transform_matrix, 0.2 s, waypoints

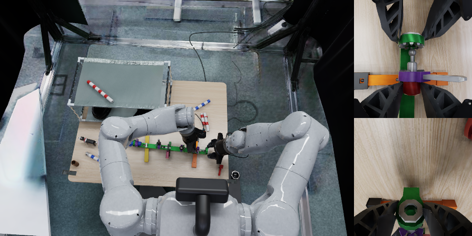R 329 -79 52, 4 50 -86, -100 7 0, 34. L 334 -14 57, -29 -28 -92, -96 6 28, 20. Camera -23 53 1304, 38 2 -92, 5 -100 0
right matrix: -0.064 -0.997 0.038 0.329 -0.862 0.075 0.502 -0.079 -0.504 -0.001 -0.864 0.052; gripper: 0.034
left matrix: 0.026 -0.958 -0.286 0.334 -0.959 0.057 -0.276 -0.014 0.281 0.282 -0.917 0.057; gripper: 0.020

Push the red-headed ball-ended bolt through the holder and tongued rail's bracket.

right matrix: -0.066 -0.997 0.034 0.329 -0.865 0.075 0.496 -0.079 -0.497 0.004 -0.868 0.052; gripper: 0.021
left matrix: 0.018 -0.960 -0.280 0.335 -0.961 0.060 -0.271 -0.019 0.277 0.274 -0.921 0.056; gripper: 0.009
